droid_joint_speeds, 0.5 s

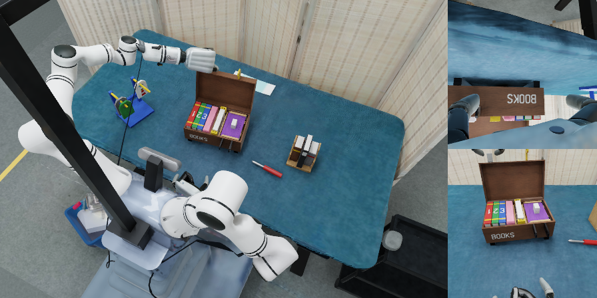R joints -1 -114 33 -71 156 54 -51, 216 -8 63, 81 30 -50, -35 94 0, 98, tips -5 68 144, -12 154 151, -15 87 76, -34 78 72, -51 80 66. L joints -58 -77 -43 -56 -6 -33 164, 587 107 258, 57 9 -82, 14 -99 0, 35, tips 3 90 126, 21 123 150, 21 87 84, 37 78 73, 54 80 67. Camera -237 -341 1155, 48 22 -85, 42 -91 1

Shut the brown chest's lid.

[0.00, 0.00, 0.00, 0.00, 0.00, 0.00, 0.00, 0.00, 0.000, 0.000, 0.000, 0.000, 0.000, 0.000, 0.000, 0.000, 0.000, 0.000, 0.000, 0.000, 0.000, 0.000, 0.000, -0.01, -0.03, 0.00, 0.05, 0.00, -0.02, 0.01, 1.00, -0.003, 0.007, -0.013, 0.001, -0.018, -0.005, 0.000, 0.000, 0.000, 0.000, 0.000, 0.000, 0.000, 0.000, 0.000]
